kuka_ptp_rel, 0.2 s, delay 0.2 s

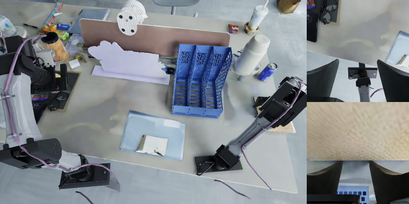R joints -52 122 89 -57 0 47, 251 -590 13, 0 0 -100, -99 15 0, 60. L joints 12 86 110 -87 6 9, 276 357 295, 44 -1 -90, 2 -100 2, 87. Camera -143 -6 874, 50 -2 -86, -7 -100 -2

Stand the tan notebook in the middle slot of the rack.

R: PTP_REL {A1 -0.35, A2 0.52, A3 0.82, A4 -0.22, A5 0.02, A6 -0.45}
R: GRIP(60.1)
